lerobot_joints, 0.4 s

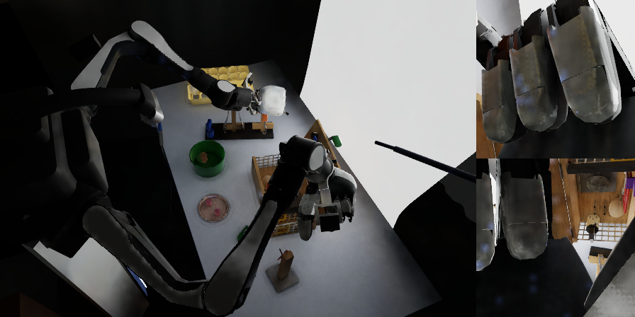R joints 25 -62 68 -22 -87 -79, 427 -315 282, -49 -31 -81, -81 -17 56, 88, tips 28 131 69, 32 15 79, 22 72 5, 35 72 -11, 51 70 -24. L joints 16 -68 61 79 40 17, 529 203 149, 3 8 -100, 93 -36 0, 15, tips 38 -92 70, 37 -50 71, 19 -71 12, 34 -70 -2, 41 -78 -26. Camera 122 -570 1023, 22 56 -80, 93 -37 0
{"right_j1.pos": 24.9, "right_j2.pos": -61.6, "right_j3.pos": 68.1, "right_j4.pos": -22.2, "right_j5.pos": -86.8, "right_j6.pos": -79.0, "right_grip.pos": 93, "right_thumb_x.pos": 28.4, "right_thumb_y.pos": 130.9, "right_thumb_z.pos": 69.5, "right_index_x.pos": 31.8, "right_index_y.pos": 15.0, "right_index_z.pos": 78.8, "right_middle_x.pos": 21.9, "right_middle_y.pos": 72.1, "right_middle_z.pos": 4.7, "right_ring_x.pos": 34.9, "right_ring_y.pos": 72.2, "right_ring_z.pos": -10.7, "right_little_x.pos": 50.6, "right_little_y.pos": 69.8, "right_little_z.pos": -23.6, "left_j1.pos": 15.8, "left_j2.pos": -67.6, "left_j3.pos": 61.2, "left_j4.pos": 79.2, "left_j5.pos": 40.1, "left_j6.pos": 17.0, "left_grip.pos": 16, "left_thumb_x.pos": 37.7, "left_thumb_y.pos": -91.7, "left_thumb_z.pos": 69.8, "left_index_x.pos": 36.6, "left_index_y.pos": -49.5, "left_index_z.pos": 71.0, "left_middle_x.pos": 19.4, "left_middle_y.pos": -70.6, "left_middle_z.pos": 11.9, "left_ring_x.pos": 34.3, "left_ring_y.pos": -70.2, "left_ring_z.pos": -2.3, "left_little_x.pos": 41.0, "left_little_y.pos": -78.1, "left_little_z.pos": -26.3}

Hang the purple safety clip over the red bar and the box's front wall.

{"right_j1.pos": 24.9, "right_j2.pos": -62.0, "right_j3.pos": 68.5, "right_j4.pos": -22.2, "right_j5.pos": -87.0, "right_j6.pos": -79.0, "right_grip.pos": 99, "right_thumb_x.pos": 28.5, "right_thumb_y.pos": 130.3, "right_thumb_z.pos": 69.5, "right_index_x.pos": 31.9, "right_index_y.pos": 15.6, "right_index_z.pos": 78.8, "right_middle_x.pos": 21.9, "right_middle_y.pos": 72.1, "right_middle_z.pos": 4.7, "right_ring_x.pos": 34.9, "right_ring_y.pos": 72.1, "right_ring_z.pos": -10.8, "right_little_x.pos": 50.6, "right_little_y.pos": 69.8, "right_little_z.pos": -23.6, "left_j1.pos": 16.0, "left_j2.pos": -67.4, "left_j3.pos": 61.5, "left_j4.pos": 79.4, "left_j5.pos": 40.0, "left_j6.pos": 16.9, "left_grip.pos": 0, "left_thumb_x.pos": 37.7, "left_thumb_y.pos": -91.9, "left_thumb_z.pos": 69.8, "left_index_x.pos": 36.6, "left_index_y.pos": -49.5, "left_index_z.pos": 71.0, "left_middle_x.pos": 19.4, "left_middle_y.pos": -70.6, "left_middle_z.pos": 11.9, "left_ring_x.pos": 34.3, "left_ring_y.pos": -70.2, "left_ring_z.pos": -2.3, "left_little_x.pos": 41.0, "left_little_y.pos": -78.1, "left_little_z.pos": -26.3}
